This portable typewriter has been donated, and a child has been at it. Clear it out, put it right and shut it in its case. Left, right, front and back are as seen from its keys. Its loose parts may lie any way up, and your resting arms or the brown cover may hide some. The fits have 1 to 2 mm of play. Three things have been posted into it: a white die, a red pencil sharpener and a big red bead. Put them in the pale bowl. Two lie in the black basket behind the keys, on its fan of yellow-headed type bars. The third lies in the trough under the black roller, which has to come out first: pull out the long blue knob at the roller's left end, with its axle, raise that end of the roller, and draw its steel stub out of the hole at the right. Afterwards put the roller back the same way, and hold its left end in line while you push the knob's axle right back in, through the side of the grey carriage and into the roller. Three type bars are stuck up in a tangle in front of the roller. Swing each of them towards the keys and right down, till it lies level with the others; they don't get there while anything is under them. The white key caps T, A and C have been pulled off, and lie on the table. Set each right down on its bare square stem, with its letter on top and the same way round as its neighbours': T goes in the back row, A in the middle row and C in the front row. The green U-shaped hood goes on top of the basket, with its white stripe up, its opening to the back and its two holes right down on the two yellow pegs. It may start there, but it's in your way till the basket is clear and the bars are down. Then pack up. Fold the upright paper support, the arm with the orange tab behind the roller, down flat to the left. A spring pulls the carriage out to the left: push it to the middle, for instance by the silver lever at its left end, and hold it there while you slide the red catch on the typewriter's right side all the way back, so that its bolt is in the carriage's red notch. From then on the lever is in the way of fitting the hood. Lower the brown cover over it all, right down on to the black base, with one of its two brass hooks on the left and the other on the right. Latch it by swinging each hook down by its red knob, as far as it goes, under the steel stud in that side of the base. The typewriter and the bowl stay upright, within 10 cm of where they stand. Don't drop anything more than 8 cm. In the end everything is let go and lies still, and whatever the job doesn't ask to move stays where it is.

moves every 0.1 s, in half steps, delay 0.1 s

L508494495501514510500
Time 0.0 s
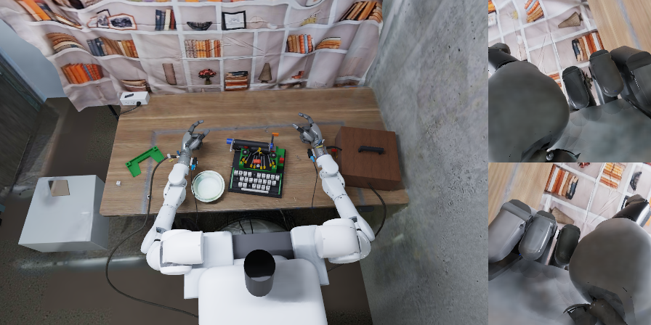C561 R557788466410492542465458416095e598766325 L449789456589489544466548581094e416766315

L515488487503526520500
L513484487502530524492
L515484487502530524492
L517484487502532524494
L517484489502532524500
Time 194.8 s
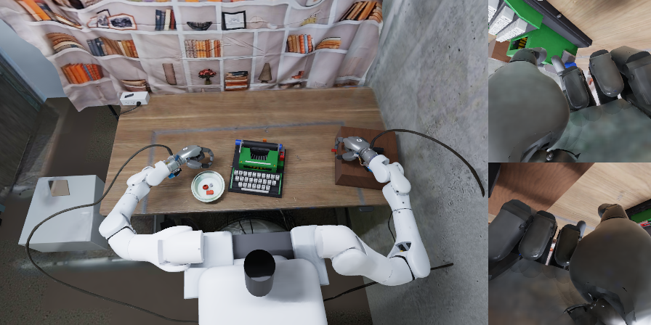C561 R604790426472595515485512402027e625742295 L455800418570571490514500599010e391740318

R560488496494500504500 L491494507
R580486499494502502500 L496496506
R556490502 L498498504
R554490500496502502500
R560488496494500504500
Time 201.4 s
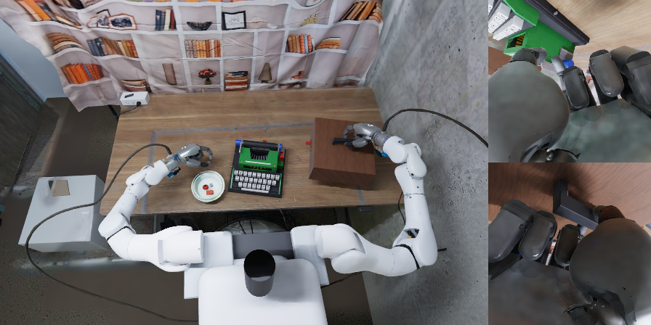C561 R603771429466594504485499401014e629736303 L454799419570571491513500599010e390740318

R438478494
R436478492e494514500
R434476493e494514504
R434476495
R432478495
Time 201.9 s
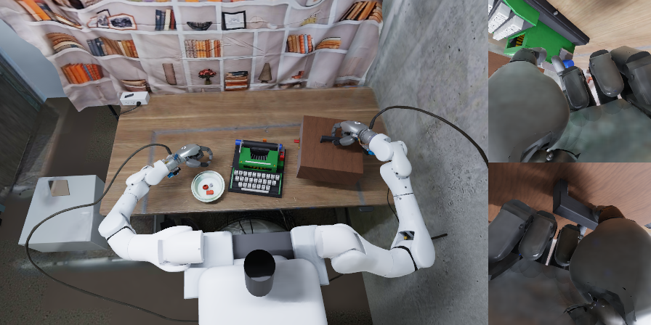C561 R588765428466594505485499401014e628737303 L454799419570571491513500599010e390740318

R432480493
R434482493
R432486493
R428488495
R432488493
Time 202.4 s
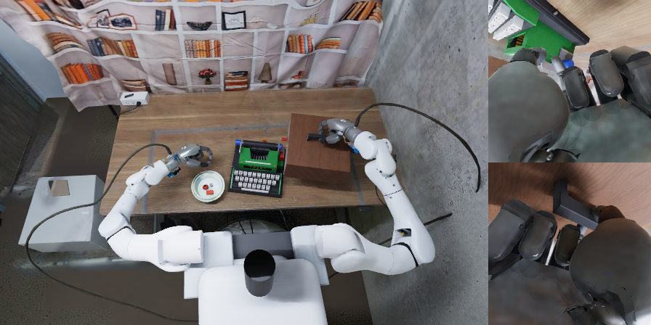C561 R572760427466594504485499401014e628736306 L454799419570571491513500599010e390740318

R432492493e496504528
R428496495e494504534
R430498493
R430500493
R426500495
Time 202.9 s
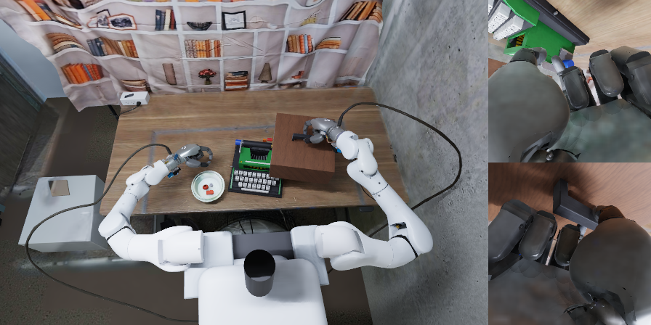C561 R556759426466594504485499401014e628735314 L454799419570571491513500599010e390740318

R430502493
R428502493
R426502495e480514557
R428500493e476518556
R424502491
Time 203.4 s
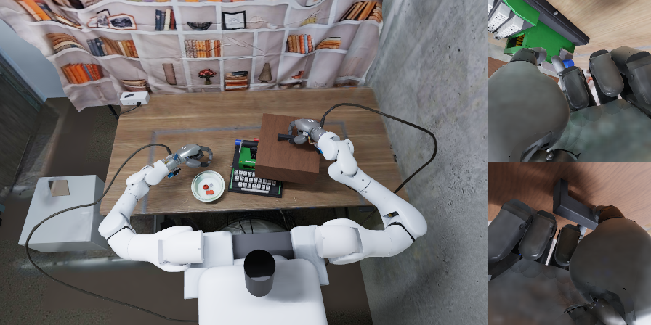C561 R540759425466594505484499401014e625735326 L454799419570571491513500599010e390740318

R422502493
R426500493
R424500491
R426502491
R428502491
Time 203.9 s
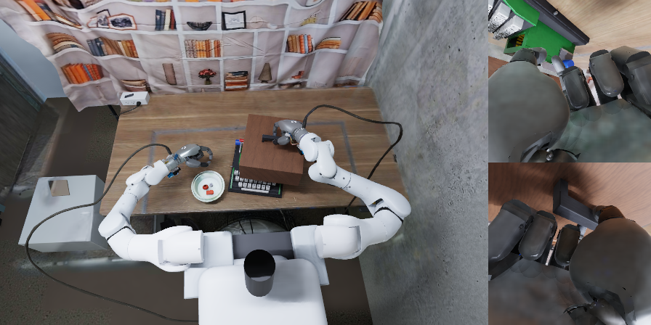C561 R523758424466594505484499401014e618738340 L454799419570571491513500599011e390740318

R455504491e466518534
R464506494e470522522
R468510498
R466512496
R472508498
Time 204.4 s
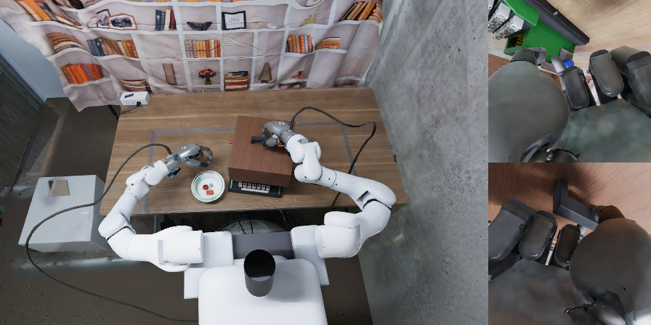C561 R514760422466594504485499401014e610741348 L454799419570571491513500599011e390740318

R482504501
R492508501e484524495
R498510502e487530485
R498518500
R498516502
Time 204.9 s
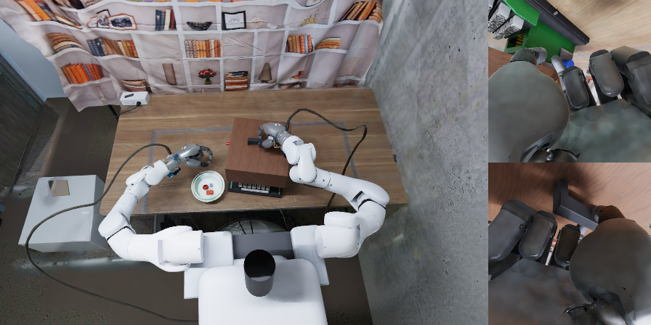C561 R511763422467594503486498401014e607745348 L454799419570571491513500599011e390740318

R498512504
R498504502
Re493516491
R500496502e492514493
hold
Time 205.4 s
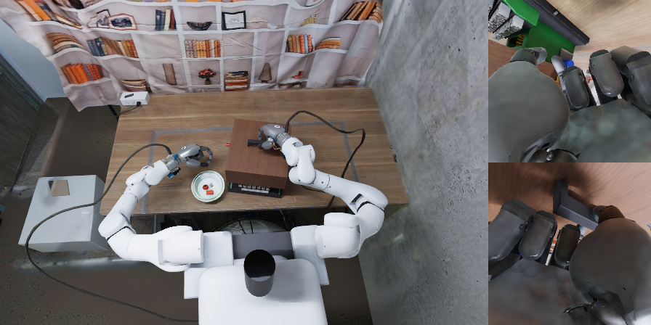C561 R511764422467594504486499401014e606747347 L454799419570571491513500599011e390740318

hold
R500498504
hold
hold
hold
hold
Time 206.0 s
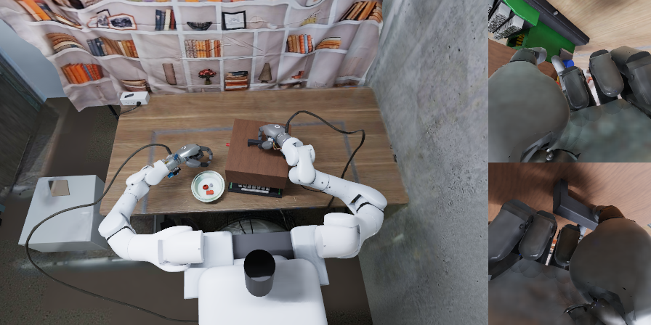C561 R511764422467594504486499401014e606748346 L454799419570571491513500599011e390740318

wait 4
R500506500
R498512500
R498516500
R500518500
R500518500
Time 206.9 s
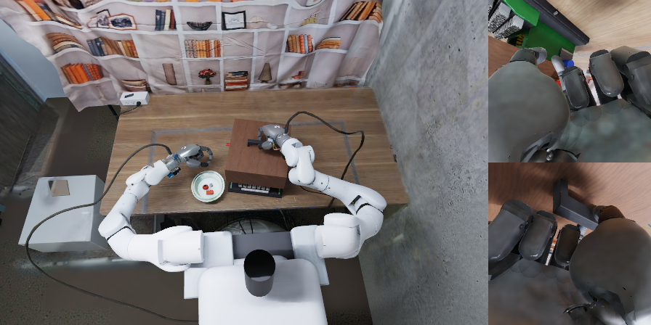C561 R511766423466594505486500401014e606749345 L454799419570571491513500599011e390740318

R500518500e489522485
R498516500e487524485
R500520500
R502518500498500498490
R500516502
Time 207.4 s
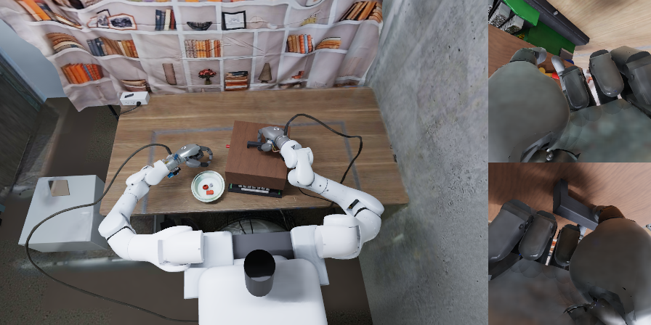C561 R511770423467594504485499401014e604753342 L454799419570571491513500599011e390740318

R498518500
R498516498e493516485
R498518496e491518483
R500516498
R502516500
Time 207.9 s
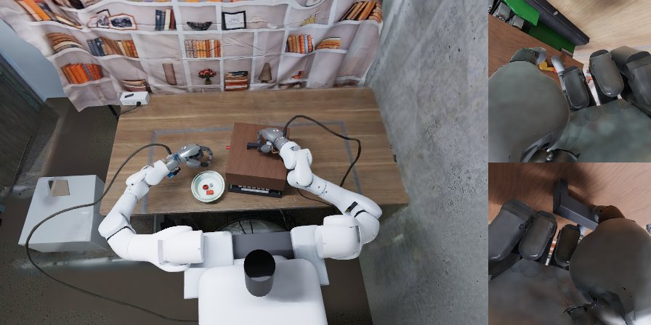C561 R511774423467594504486499401014e603755340 L454799419570571491513500599011e390740318

R500516498
R498516498
R498518496
R498518496
R498518496
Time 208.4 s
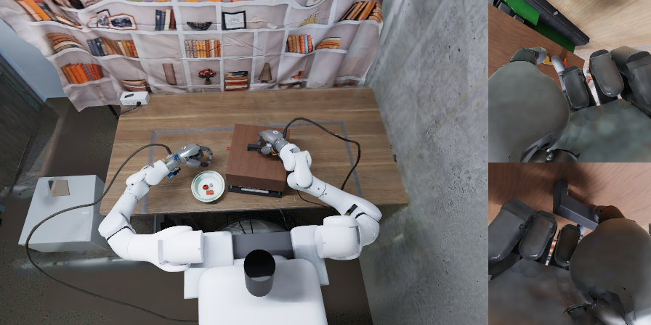C561 R511777424467594504486500401014e603757337 L454799419570571491513500599011e390740318

R498518498
R498518498
R498518496
R498516496
R498510498
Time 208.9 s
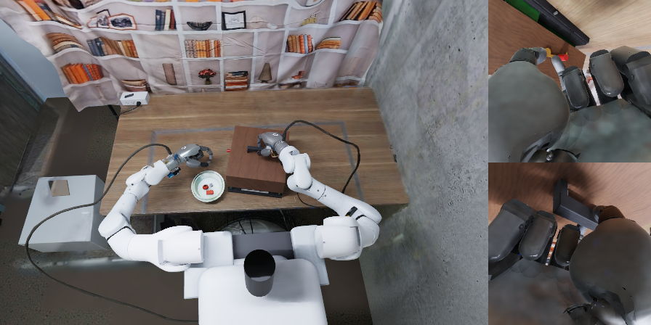C561 R511781423467594504485500401014e603758335 L454799419570571491513500599011e390740318

R498512498
R498514498
R498518496
R498518496
R498516496
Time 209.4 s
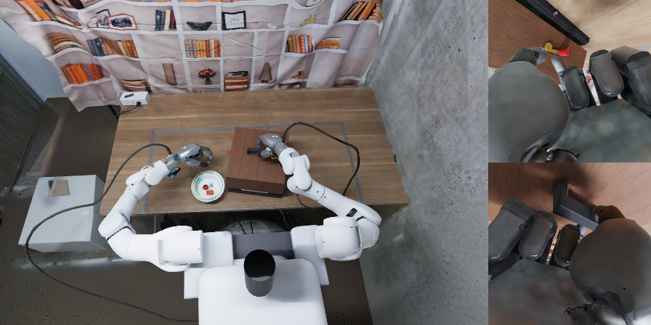C561 R511784423467594504485500401014e603759334 L454799419570571491513500599011e390740318

R500516496
R498516496
R498518496
R498518496
R498518496
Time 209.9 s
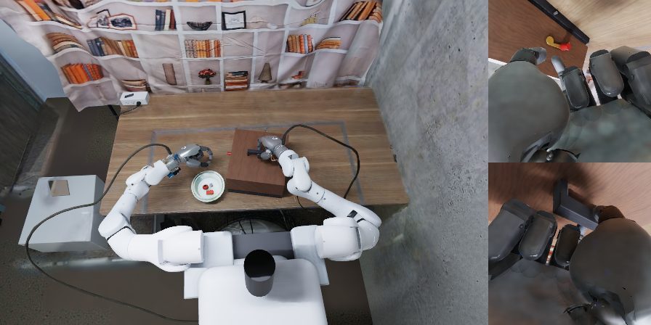C561 R511787423467594505485500401014e603760332 L454799419570571491513500599011e390740318

R498520494
R498524494
R499522492
R499518490494498500490
R497516488494498500490
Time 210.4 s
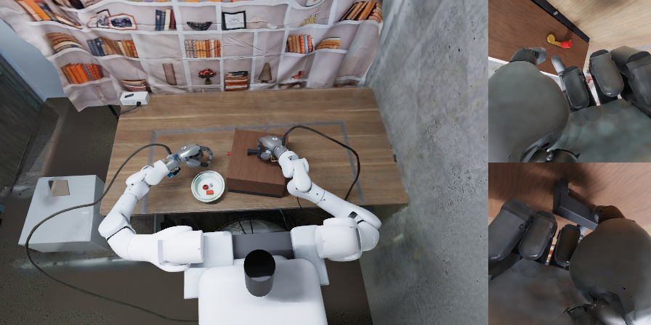C561 R511788424467594506485501401014e603760331 L454799419570571491513500599011e390740318

R500500500500500500490
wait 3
R498502494
R499502490
R497504488
R497508488
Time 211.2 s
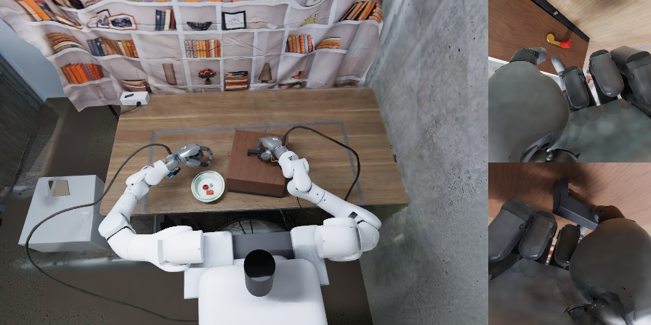C561 R511788424467594506485501401014e603760330 L454799419570571491513500599011e390740318

R497510490
R499512490
R499512492
R499510492
R498510494
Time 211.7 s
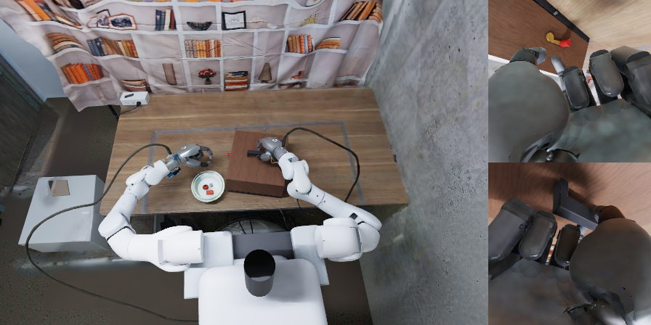C561 R511789423467594507485502401014e603761329 L454799419570571491513500599011e390740318

R498510494
R498510494
R498510494
R498508494
R498508494
R501508492496498500490
R501508488
R501508488
R499508488
R499506492
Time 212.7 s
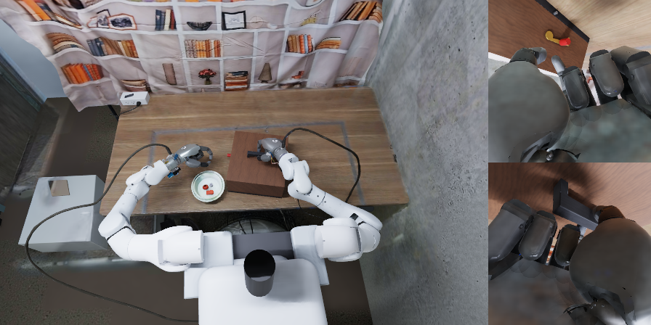C561 R511789422467594506486501401014e604760329 L454799419570571491513500599011e391740319

R499506492
R499506492
R498506494
R498506494
R498506494
R498506494
R498504494
R500504496 L519512519497502510496
R500504496 L539522539493502520500
R500502498 L557518550493502522500
L540506531497502514500
R500502498498498500518 L540508531497502516494
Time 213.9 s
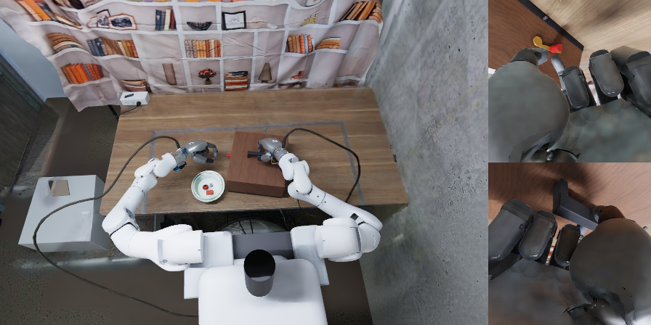C561 R511789422467594506486501401014e604760329 L461803427560579487513506599007e393741325

R500502498498498500518 L543522541494502524494
R500502498498498500515 L557516546495504522500
L557514548495506522500
L555520550494504524500
L555520552494504524500
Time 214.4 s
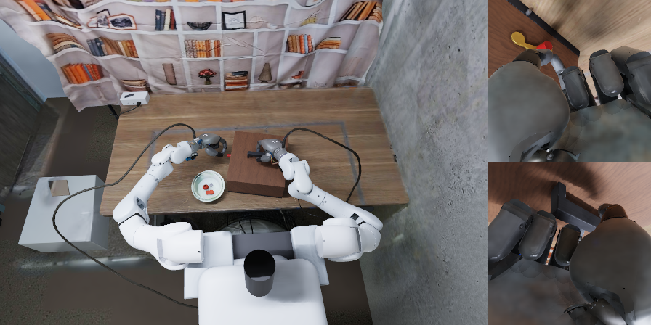C561 R511790421467594504487500401027e604760330 L472810438541589481513514598000e399742334

L536510533495502514500
R502470502 L515500513
R502440502
R500442506 L500504498
R527468512500500502488
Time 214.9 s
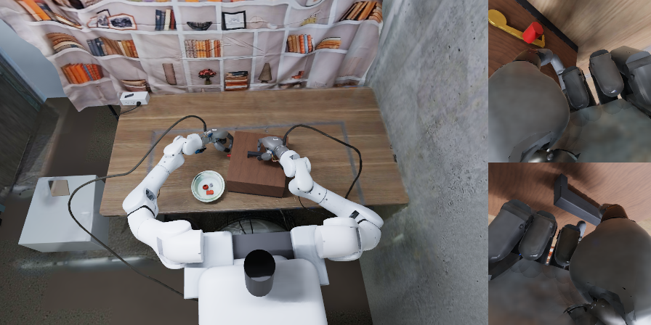C561 R511782422467594504487500401027e606758331 L476811442535591479513517598000e405742341

R557490514494502502488
R574486525498504502495
R574488527498502502494
R578494525496502502493
R582496530
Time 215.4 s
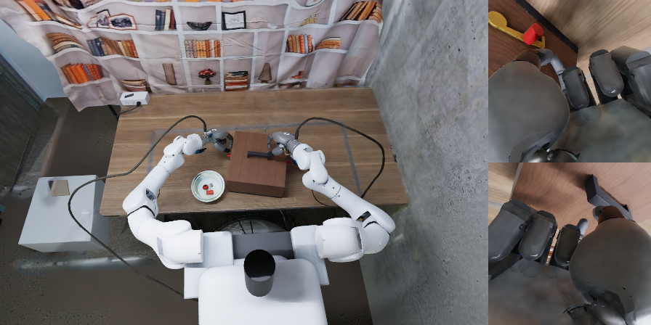C561 R526781425465594498488494401010e613753327 L476811442535591479513517598000e405742341

R557496522
R555500518498504500500
R561502516494500502500
R578504525494502502500e513492479
R571524523496504502491e505502478
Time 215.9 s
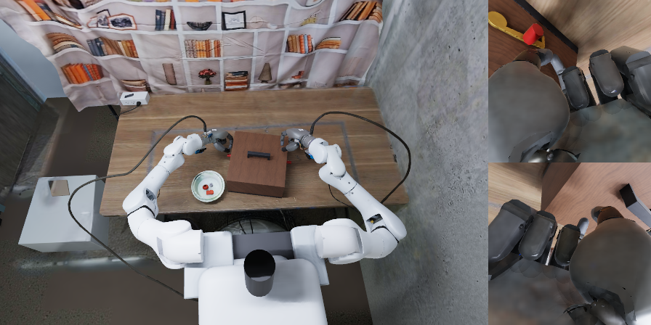C561 R541781430464593496488491401010e618750322 L476811442535591479513517598000e405742341

R557548518494504504491
R534544506494502502500
R520550505494502502500
R508562503
R504576498494500502500
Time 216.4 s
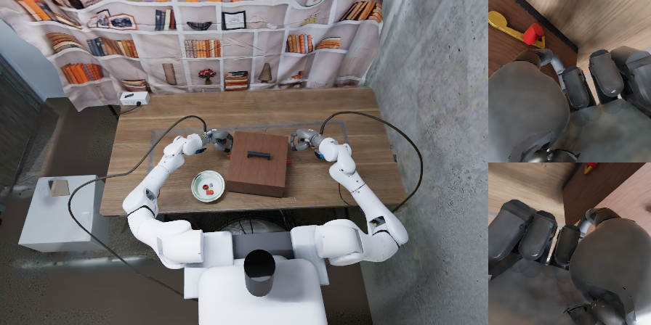C561 R550792433462592494486487402000e618750319 L476811442535591479513517598000e405742341

R500552494494500502500
R500540496
R498538500498500500500
R496542496
R496534496496500502500
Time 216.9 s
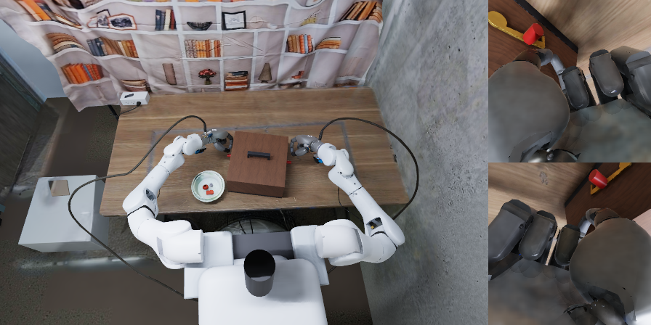C561 R550804432462592490486484402000e616753319 L476811442535591479513517598000e405742341

R498526500
R498522500
R496518498
R496516498
R496518498498500500500
